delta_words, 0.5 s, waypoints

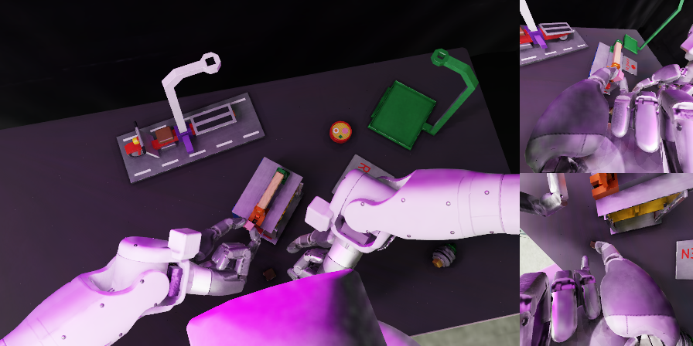R 59 954 126, -77 63 11, 1 -17 99, 27, tips -49 -75 200, -46 -110 199, -28 -77 98, -6 -78 91, 12 -85 82. L -22 897 180, 55 18 82, 75 32 -58, 12, tips -43 87 192, -43 106 193, -26 79 99, -6 81 93, 13 87 83. Camera 1059, 0 96 30, 100 0 0

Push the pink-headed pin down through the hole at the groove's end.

R left 1 tipaway 0 open 3t500500500i500501500 L right 11 down 1 away 16 tipnear 17 ccw 7 tipright 19 close 12t500500500
